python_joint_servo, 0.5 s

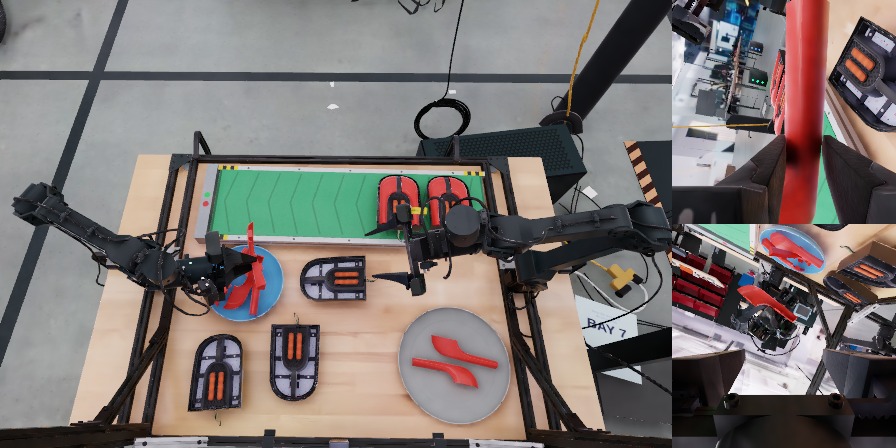R joints 1 67 43 7 -4 -24, -17 -70 261, -8 96 -28, -90 -19 -39, 79. L joints -26 34 14 4 -39 64, -12 192 189, 23 -95 -23, -31 15 -94, 19. Camera -299 3 1034, 41 1 -91, 1 -100 0
right.servo_j([0.012, 1.177, 0.742, 0.120, -0.074, -0.427])
right.gripper.move(0.079)
left.servo_j([-0.451, 0.598, 0.245, 0.063, -0.673, 1.116])
left.gripper.move(0.019)

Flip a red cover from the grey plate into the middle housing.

right.servo_j([0.034, 0.944, 0.650, -0.127, -0.010, -0.910])
left.gripper.move(0.015)
